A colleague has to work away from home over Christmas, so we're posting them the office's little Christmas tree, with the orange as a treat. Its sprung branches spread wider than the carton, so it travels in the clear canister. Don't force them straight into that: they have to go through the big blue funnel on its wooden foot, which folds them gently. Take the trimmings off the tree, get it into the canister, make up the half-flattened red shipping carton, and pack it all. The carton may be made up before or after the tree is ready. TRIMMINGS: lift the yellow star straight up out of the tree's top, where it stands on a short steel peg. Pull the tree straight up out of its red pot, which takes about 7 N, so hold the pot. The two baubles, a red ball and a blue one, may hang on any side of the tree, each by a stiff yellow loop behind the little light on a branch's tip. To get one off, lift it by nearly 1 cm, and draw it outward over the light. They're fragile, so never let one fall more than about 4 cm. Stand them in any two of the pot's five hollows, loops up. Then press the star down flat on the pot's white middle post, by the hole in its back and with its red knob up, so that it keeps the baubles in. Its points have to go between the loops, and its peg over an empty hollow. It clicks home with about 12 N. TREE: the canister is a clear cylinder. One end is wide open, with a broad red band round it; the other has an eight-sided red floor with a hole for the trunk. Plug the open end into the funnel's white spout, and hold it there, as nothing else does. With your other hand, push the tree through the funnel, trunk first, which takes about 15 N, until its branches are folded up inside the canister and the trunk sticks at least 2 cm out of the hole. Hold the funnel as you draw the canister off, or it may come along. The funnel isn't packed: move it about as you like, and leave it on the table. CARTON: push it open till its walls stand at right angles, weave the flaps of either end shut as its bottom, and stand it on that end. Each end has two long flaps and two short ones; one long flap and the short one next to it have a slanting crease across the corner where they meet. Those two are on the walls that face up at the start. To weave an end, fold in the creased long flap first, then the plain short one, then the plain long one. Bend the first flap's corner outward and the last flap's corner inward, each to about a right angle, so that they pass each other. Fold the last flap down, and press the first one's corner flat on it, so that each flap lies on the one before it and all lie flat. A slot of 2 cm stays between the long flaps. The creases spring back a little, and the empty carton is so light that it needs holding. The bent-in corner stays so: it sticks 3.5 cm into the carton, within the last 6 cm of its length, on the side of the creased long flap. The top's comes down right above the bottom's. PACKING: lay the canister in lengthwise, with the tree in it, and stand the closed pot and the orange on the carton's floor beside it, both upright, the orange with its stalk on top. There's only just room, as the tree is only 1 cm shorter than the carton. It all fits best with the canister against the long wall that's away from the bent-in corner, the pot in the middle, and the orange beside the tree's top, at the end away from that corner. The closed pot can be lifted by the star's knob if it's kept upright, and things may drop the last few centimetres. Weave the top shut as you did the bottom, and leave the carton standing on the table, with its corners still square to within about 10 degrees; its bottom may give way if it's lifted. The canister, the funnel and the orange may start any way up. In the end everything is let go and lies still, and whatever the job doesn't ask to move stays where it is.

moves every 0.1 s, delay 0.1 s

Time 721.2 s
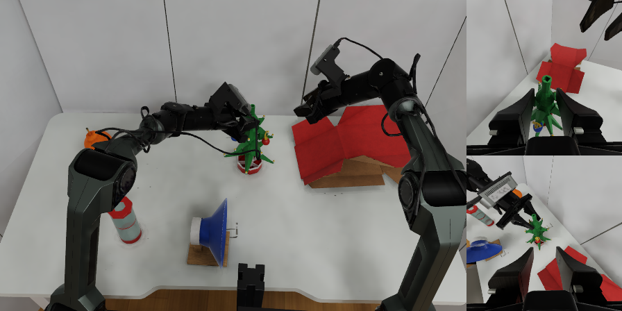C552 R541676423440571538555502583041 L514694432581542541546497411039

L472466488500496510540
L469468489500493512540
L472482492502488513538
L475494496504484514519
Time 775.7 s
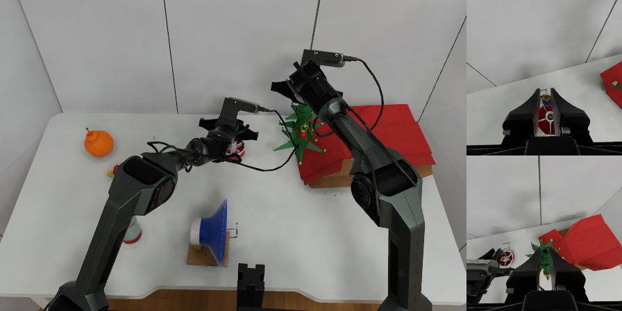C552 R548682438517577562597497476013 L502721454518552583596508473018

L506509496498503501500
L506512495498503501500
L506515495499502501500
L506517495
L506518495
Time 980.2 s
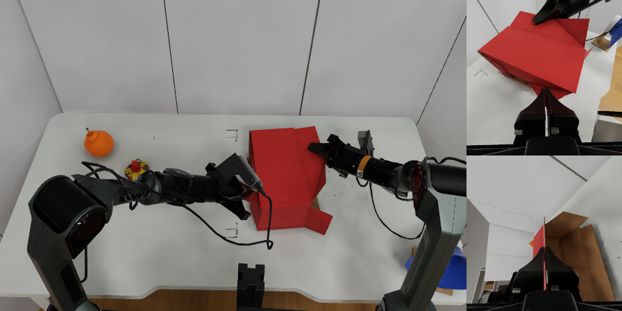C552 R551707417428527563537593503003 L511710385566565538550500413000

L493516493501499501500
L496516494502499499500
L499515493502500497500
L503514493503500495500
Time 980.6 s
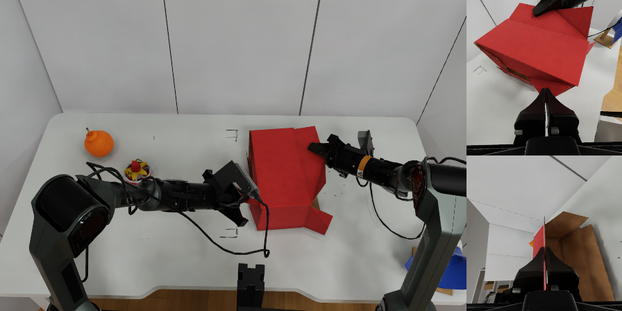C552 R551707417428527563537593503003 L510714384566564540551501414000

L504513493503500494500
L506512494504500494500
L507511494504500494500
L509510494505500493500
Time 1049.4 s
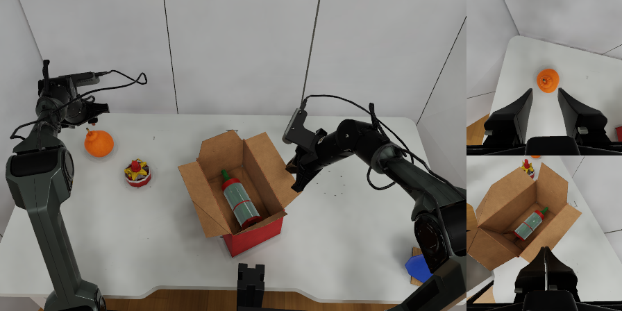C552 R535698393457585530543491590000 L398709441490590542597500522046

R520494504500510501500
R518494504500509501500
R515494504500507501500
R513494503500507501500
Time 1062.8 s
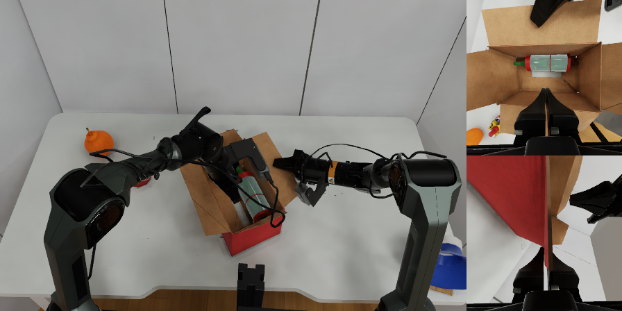C552 R527712407413529540462409485003 L500708390524594523539512409000

L497499498
L497499498
L498499499
L498498499
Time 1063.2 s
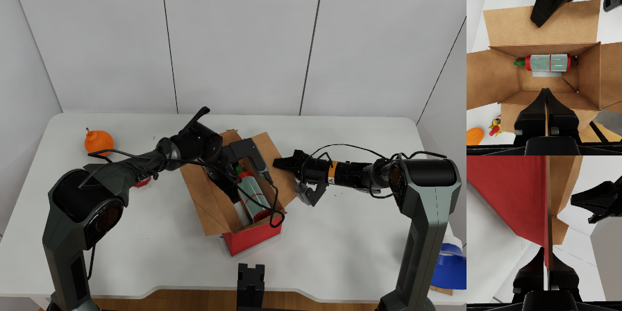C552 R527712407413529540462409485003 L500708390524594523539512409000

L498498499
L498498499
L499498499
L498498499
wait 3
R500501500 L488489500500498500540
R500502500 L478479500500496499540
L476477499500496500529
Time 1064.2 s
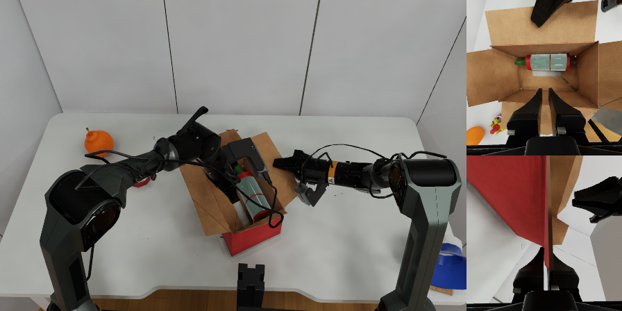C552 R527712407413529540462409485003 L498706390524594524539513409021

L469485506499492500509
L464494511499488500500
L464499512499486499500
L462500514499484499500
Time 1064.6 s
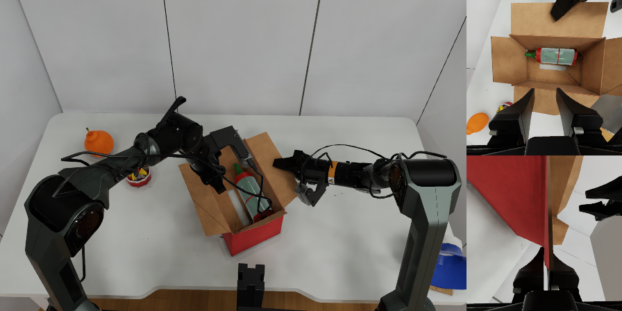C552 R527712407413529540462409484003 L489700392523594526548512413039

L462500517499483499500
L467500517500485499500
L466500518500484498500
L464501519501483498500
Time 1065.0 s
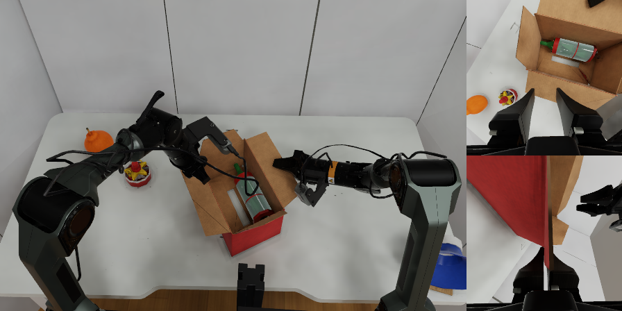C552 R527712407413529540462409484003 L478700396519594528562511422039

L468500518501485498500
L467501520501485498500
L465501521501484498500
L468501520501485498500
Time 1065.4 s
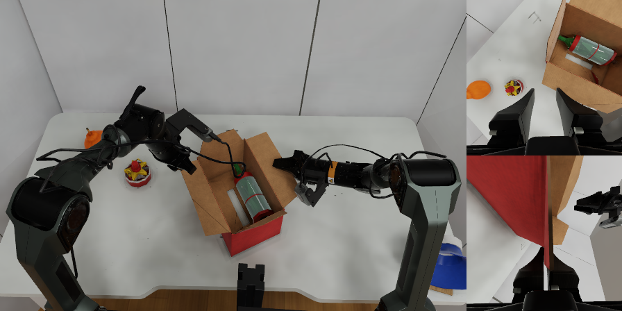C552 R527712407413529540462409485003 L467701402515594531574510434039

L467502522501484498500
L465503525502484499500
L468503525502485499500
L467503527502485498500
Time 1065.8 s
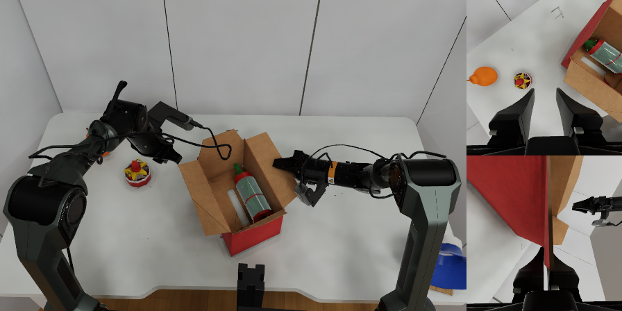C552 R527712407413529540462409485003 L454702408510594533586509450039

L465503528502484498500
L465503527502484498500
L465504528502484498500
L464505528503485498500
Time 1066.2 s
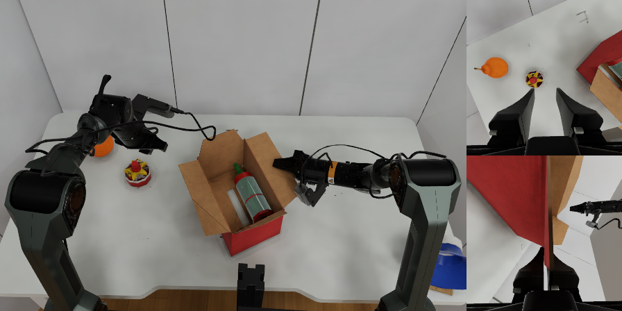C552 R527712407413529540462409485003 L444703414506594534593507464039

L463505529503485498500
L462506529503485498500
L462506529503485498500
L461506529503485498500
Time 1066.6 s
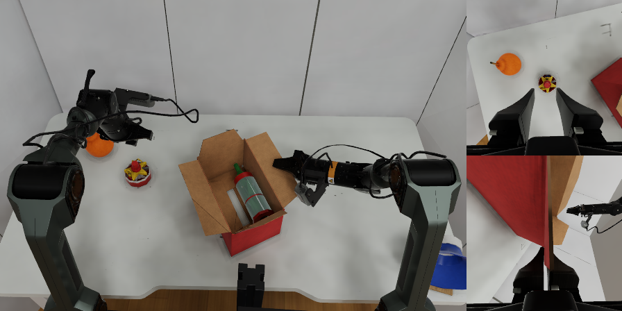C552 R527712407413529540462409485003 L431706423501593536598506483039

L471504523503489498500
L471505522503490498500
L467507524504489498500
L464508527504487498500
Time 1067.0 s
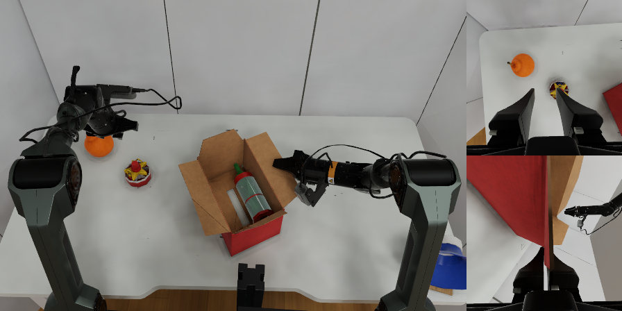C552 R527712407413529540462409485003 L420708429497593537600504496039

L470507522503489499500
L471506520503490499500
L472506519504491499500
L474506518504492499500
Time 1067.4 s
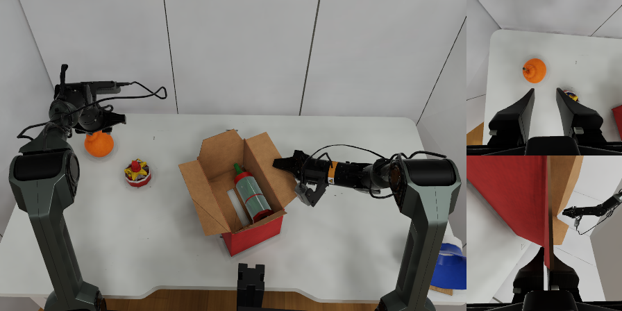C552 R527712407413529540462409485003 L410711435494592539600503509039

L478506517503493499500
L482503514503495499500
L485502512503495499500
L487502510502496499500
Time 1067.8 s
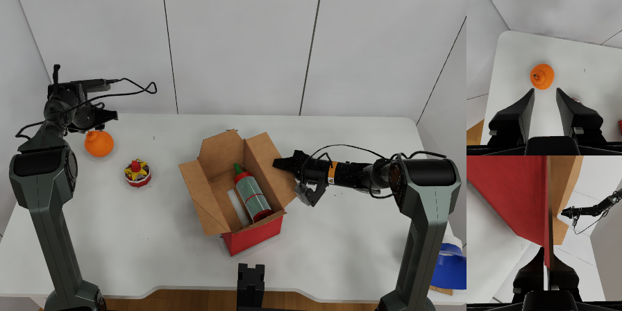C552 R527712407413529540462409485003 L403713439492591540599502516039

L489502509502496499500
L490502509502497500500
L491502508502497499500
L490502508502497499500
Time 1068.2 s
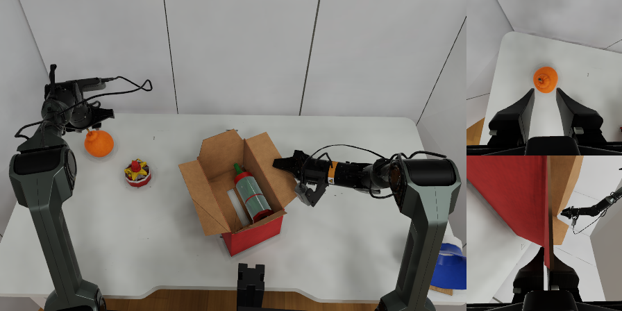C552 R527712407413529540462409485003 L401714441491591540598501519039

L490502508502497499500
L492501506502498500500
L496500505
L498500505
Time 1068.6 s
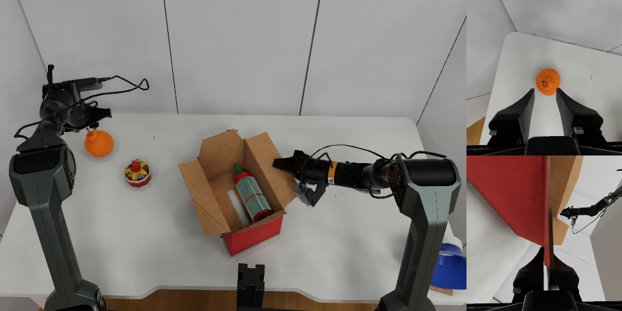C552 R527712407413529540462409485003 L398715442491591541598501521039

L498499505
L498499505
L498500505
L498499505
L498499505
L498500505
L498500505
L498499505
L498499505
L498499505
L498499505
L498499505
L497506508502499500491
L497511510501499500491
L497511508501499500495
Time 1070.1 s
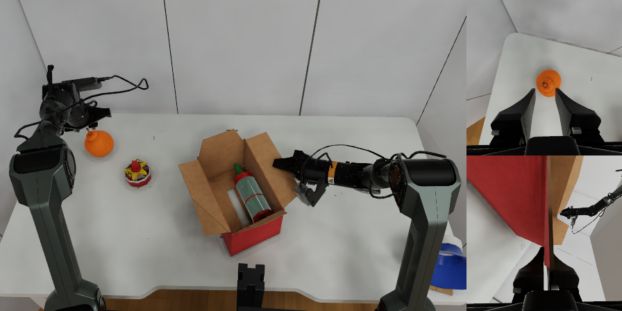C552 R527712407413529540462409485003 L398716443490591541598500522034

L497511506
L497509506
L497508506
L498505505
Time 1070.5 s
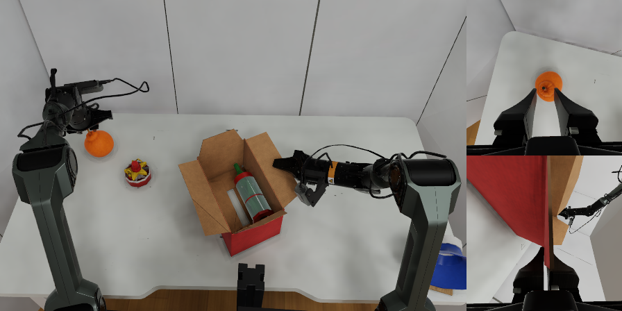C552 R527712407413529540462409485003 L398720445490591541597500522032

L498504505
L498504505
L497505506
L497507506
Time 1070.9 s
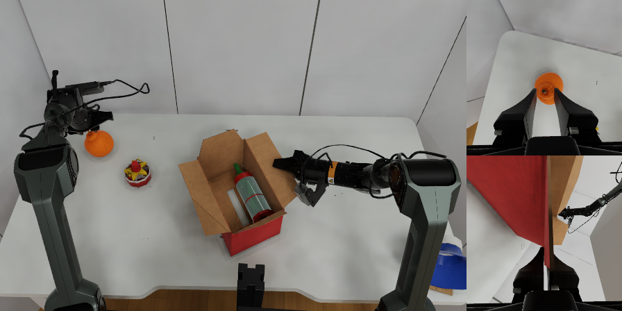C552 R527712407413529540462409485003 L397722446490591541597500522032

L498504504
L498502503
L498499502
L498499502
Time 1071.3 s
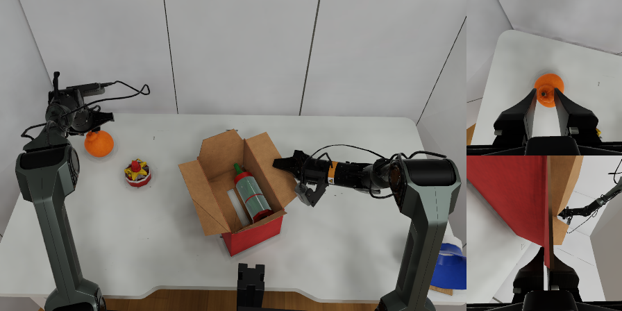C552 R527712407413529540462409485003 L397724446490591541597500522032

L498499502
L498499502
L498499502
L498499502
L498499502
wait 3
L499500501500500500469
L500500500500500500469
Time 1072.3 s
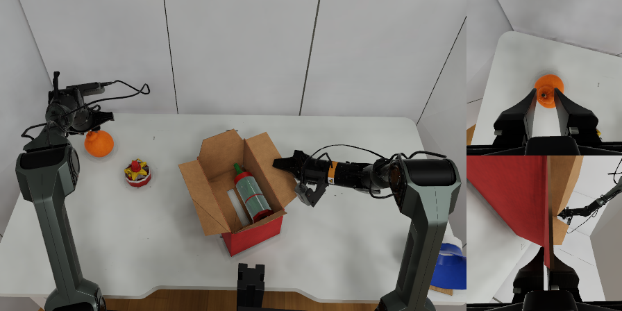C552 R527712407413529540462409485003 L397723447490590542597500522032

L500500500500501500484
L500500499500501500495
hold
hold
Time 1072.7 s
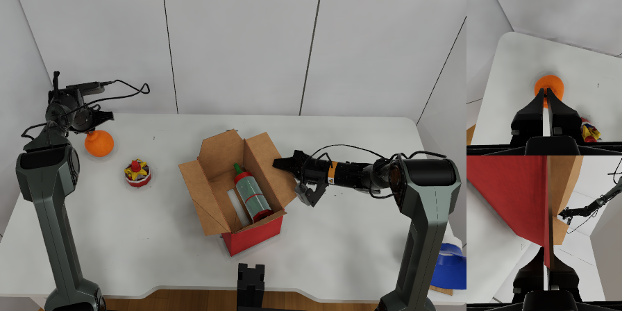C552 R527712407413529540462409485003 L397723447490590542597500523005

hold
hold
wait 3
L500494499
L500487498
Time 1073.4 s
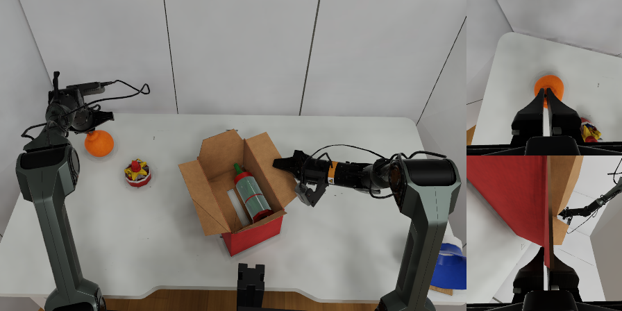C552 R527712407413529540462409485003 L397723447490590542598500522004

L501482498
L502477498
L506467497502500500497
L509459496504501500497
L513453493506502501497
